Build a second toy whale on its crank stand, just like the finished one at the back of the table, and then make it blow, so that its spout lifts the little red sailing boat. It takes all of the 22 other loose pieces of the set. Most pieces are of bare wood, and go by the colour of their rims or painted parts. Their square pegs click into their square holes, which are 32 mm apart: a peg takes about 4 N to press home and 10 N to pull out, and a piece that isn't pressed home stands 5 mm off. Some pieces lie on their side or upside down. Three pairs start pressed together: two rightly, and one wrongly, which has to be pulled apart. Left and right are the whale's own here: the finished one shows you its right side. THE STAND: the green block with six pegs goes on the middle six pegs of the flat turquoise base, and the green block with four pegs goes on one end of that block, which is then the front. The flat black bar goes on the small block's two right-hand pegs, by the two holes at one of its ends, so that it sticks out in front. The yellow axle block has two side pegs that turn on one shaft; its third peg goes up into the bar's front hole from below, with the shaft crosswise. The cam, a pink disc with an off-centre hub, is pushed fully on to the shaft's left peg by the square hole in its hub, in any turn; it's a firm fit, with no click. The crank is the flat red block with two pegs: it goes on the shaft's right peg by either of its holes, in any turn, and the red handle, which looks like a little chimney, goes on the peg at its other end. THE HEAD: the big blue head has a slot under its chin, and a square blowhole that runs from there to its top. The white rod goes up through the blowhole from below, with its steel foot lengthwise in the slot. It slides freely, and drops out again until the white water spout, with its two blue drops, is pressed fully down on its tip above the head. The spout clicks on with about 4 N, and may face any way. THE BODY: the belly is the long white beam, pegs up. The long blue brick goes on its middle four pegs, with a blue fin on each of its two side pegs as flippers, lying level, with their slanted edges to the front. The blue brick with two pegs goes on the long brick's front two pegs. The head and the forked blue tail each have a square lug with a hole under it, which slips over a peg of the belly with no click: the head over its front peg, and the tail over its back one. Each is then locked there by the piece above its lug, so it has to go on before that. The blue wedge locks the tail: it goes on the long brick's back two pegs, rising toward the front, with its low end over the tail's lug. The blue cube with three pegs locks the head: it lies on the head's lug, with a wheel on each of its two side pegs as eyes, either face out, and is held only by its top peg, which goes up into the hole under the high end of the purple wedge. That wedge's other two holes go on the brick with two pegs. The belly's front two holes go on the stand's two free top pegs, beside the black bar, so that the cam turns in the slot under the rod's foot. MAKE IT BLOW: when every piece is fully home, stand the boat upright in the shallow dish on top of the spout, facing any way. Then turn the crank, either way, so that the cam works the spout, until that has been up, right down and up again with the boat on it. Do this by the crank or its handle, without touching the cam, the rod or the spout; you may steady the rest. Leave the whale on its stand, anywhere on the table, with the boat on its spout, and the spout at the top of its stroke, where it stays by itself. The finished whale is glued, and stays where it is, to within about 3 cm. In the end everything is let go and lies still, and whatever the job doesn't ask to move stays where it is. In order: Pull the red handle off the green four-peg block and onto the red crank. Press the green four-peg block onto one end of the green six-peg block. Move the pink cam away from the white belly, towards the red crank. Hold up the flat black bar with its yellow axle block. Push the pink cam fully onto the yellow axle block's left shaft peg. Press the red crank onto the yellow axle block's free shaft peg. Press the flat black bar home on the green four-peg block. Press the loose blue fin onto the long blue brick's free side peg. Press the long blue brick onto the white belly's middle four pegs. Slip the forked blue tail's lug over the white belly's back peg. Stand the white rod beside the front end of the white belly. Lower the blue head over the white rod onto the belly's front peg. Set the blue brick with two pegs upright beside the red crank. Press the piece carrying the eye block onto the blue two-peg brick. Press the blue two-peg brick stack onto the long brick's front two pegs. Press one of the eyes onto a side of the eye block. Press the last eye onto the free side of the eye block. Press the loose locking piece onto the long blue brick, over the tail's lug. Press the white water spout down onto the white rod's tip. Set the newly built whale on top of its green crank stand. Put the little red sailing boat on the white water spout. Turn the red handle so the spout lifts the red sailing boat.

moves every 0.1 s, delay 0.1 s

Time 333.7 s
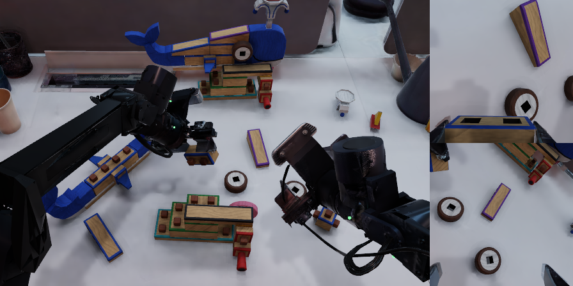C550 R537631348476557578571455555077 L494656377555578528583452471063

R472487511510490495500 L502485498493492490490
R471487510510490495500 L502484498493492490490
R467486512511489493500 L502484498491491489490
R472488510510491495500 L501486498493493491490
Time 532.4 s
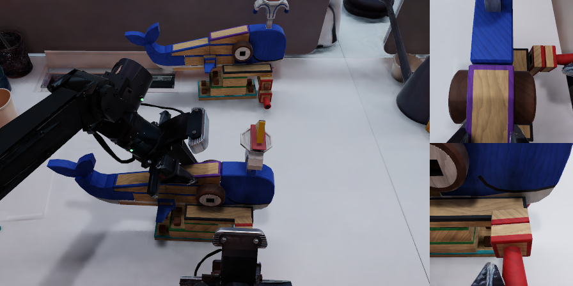C550 R510653320503544590600502496000 L493635345569573497496500400031

R487514500
R488509490
R493498483
R498495485
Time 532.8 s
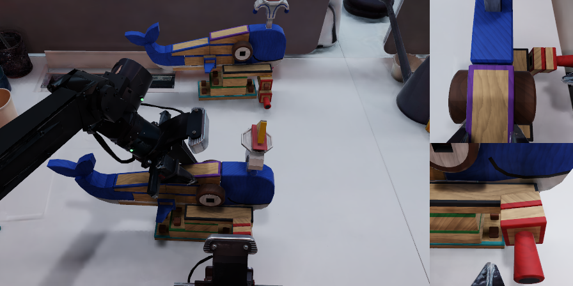C550 R507657317503544590600499497000 L493635345569573497496500400031

R500495488
R499495488
R498495488
R499496490
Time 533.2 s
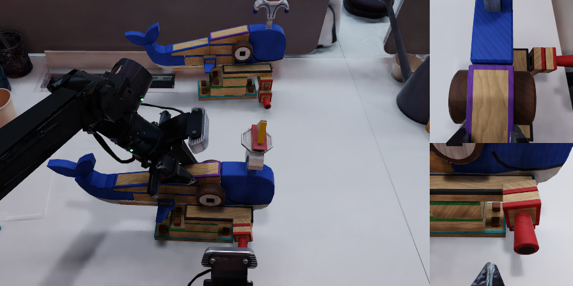C550 R507656312503544590600499497000 L493635345569573497496500400031

R500496492
R500496492
R499496492
R499496492
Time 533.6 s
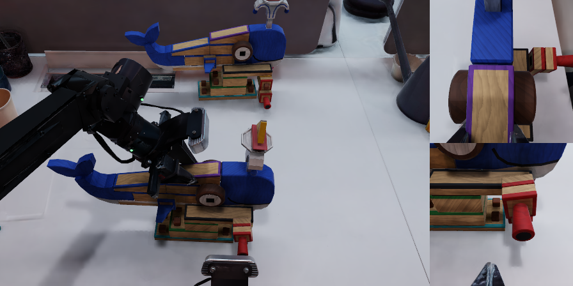C550 R507655309503544590600500497000 L493635345569573497496500400031

R499497495
R500497498
R500497500
R499497500
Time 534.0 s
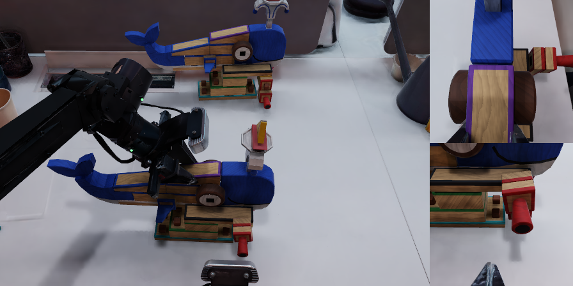C550 R507655308503544590600500496000 L493635345569573497496500400031

R499498500
R499498500
hold
hold
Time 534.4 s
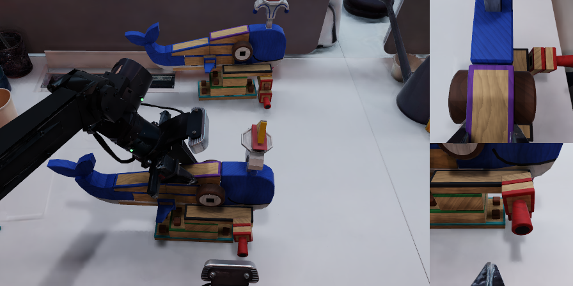C550 R507654308503544590600500496000 L493635345569573497496500400031

hold
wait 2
L500500500500501500514
L500500500500500500510
L500500500500500500506
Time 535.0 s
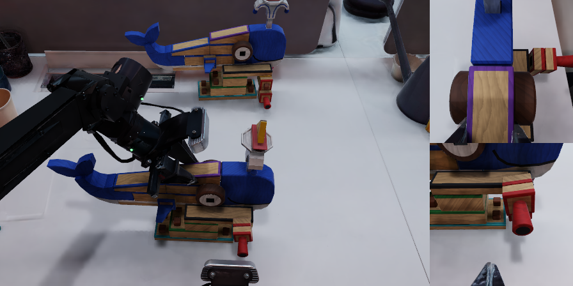C550 R507654308503543590600501496000 L494634345570572498495501400041

L498504500
L498504500
L499503500
R500488500 L491495501
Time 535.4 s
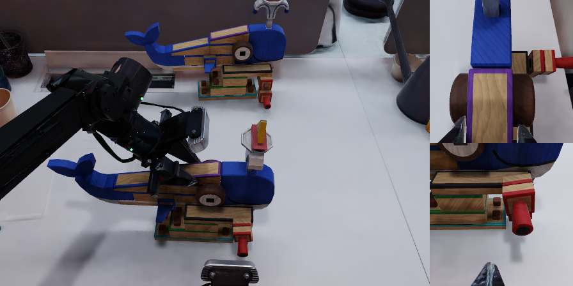C550 R507654308503543590600501496000 L494634345570572497495501400040

R500477500 L484488501
R502460498 L476478496
R505451495 L472472491
R513457486 L477475487
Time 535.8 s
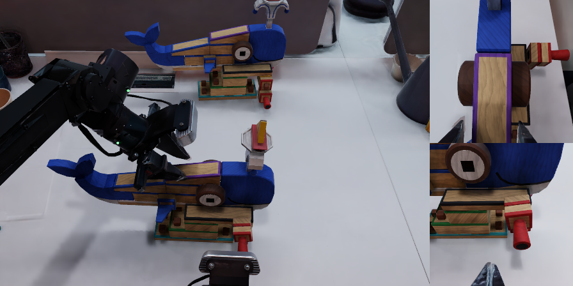C550 R506641307503543590600502496000 L486628345569573499497501400040

R519470479 L483481485
R520480478 L489488486
R521488477 L490489488
R520495478 L491491489
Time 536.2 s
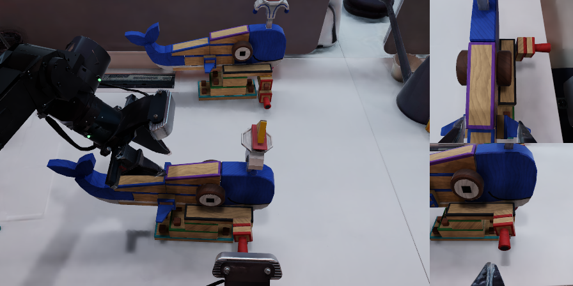C550 R512631299502543590600501497000 L480621341569573499496502400040

R517500483 L493493491
R515501486 L497496494
R513500487 L499499497
R512501489
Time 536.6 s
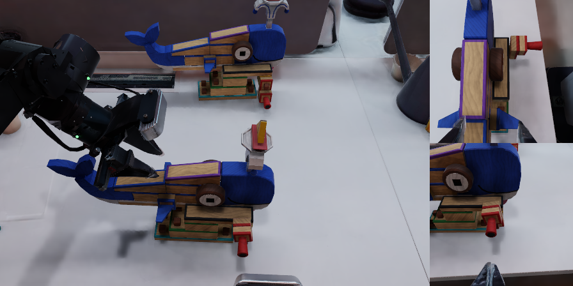C550 R516631293502543590600501497000 L478619339569573498496502400040

R508499492500501499540
R505497493500501499540 L501500498
R502496492500500499540 L501500498
R502498494500500499520
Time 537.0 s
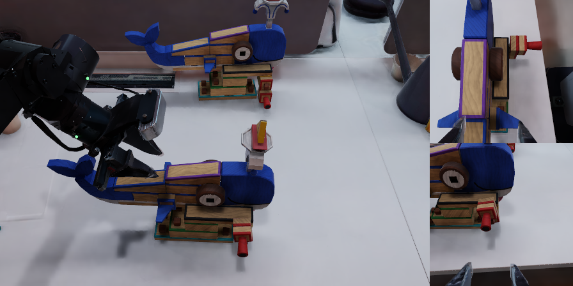C550 R518630290503543590600502496042 L478619339569572498496501400040

R502498494499500499507
R502498494
R502499493
R503501496
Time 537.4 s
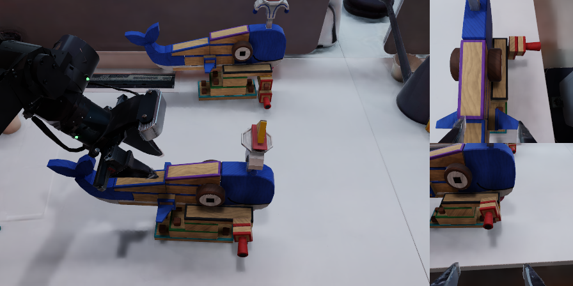C550 R517629288502543590600502497049 L478619339569572498496501400040

R503502498
R502502499
R502503499
R502503499
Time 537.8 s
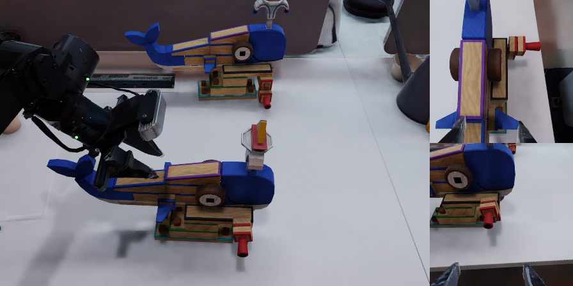C550 R518628288502542591600502497049 L478619339569572498496501400040

R502503499
R502502499
R501501500
R501501500
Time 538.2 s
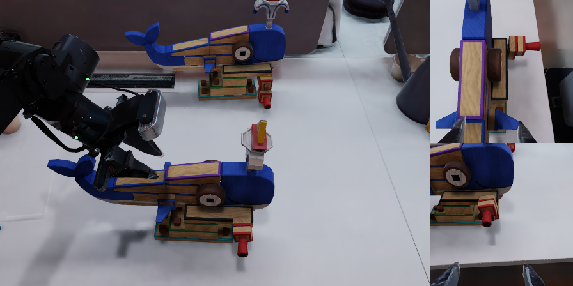C550 R518629287503544590600501496049 L478619339569572498496501400040

hold
hold
hold
hold
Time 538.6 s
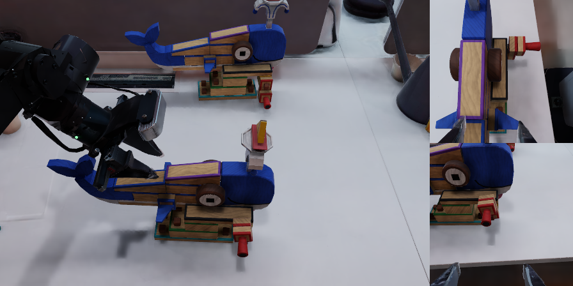C550 R518629287503544590600501496049 L478619339569572498496501400040

hold
hold
hold
hold
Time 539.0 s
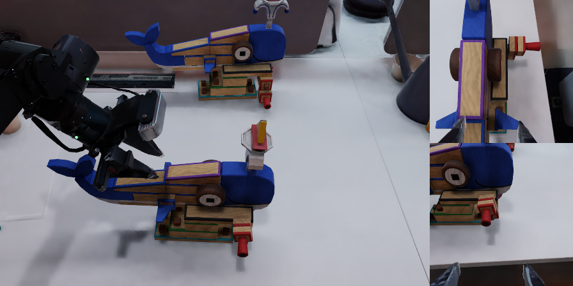C550 R518629287503544590600501496049 L478619339569572498496501400040

hold
hold
hold
hold
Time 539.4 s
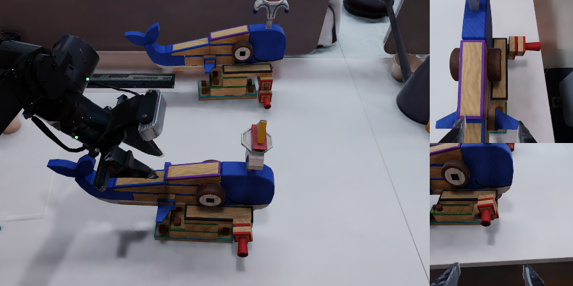C550 R518629287503544590600501496049 L478619339569572498496501400040

done
